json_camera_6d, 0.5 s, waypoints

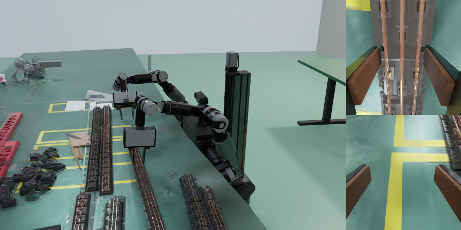R -258 12 2169, 16 83 -53, -98 7 -19, 59. L -159 211 1757, -7 92 38, 97 -2 23, 39. Base. Camera 835, 0 -94 -34
{"right": {"position": [-0.258, 0.012, 2.169], "rotation": [0.125, -0.550, -0.826, -0.979, 0.068, -0.194], "gripper": 0.059}, "left": {"position": [-0.159, 0.211, 1.757], "rotation": [-0.220, -0.383, 0.897, 0.973, -0.018, 0.231], "gripper": 0.039}, "base": [0.000, 0.000, 0.000]}

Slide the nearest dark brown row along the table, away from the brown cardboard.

{"right": {"position": [-0.258, 0.012, 2.169], "rotation": [0.125, -0.549, -0.826, -0.979, 0.068, -0.193], "gripper": 0.059}, "left": {"position": [-0.152, 0.222, 1.729], "rotation": [-0.218, -0.383, 0.898, 0.973, -0.018, 0.228], "gripper": 0.000}, "base": [0.000, 0.000, 0.000]}
